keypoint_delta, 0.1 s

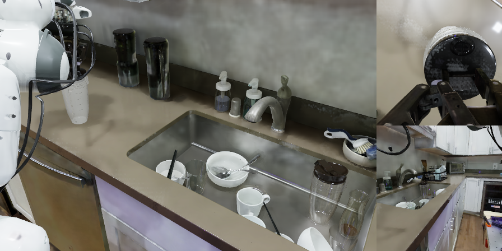R -413 403 1026, -5 100 3, -100 -5 7, 39. Camera 623, 0 53 85, 100 0 0

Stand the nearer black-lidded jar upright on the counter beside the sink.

R497503500462498507539503501
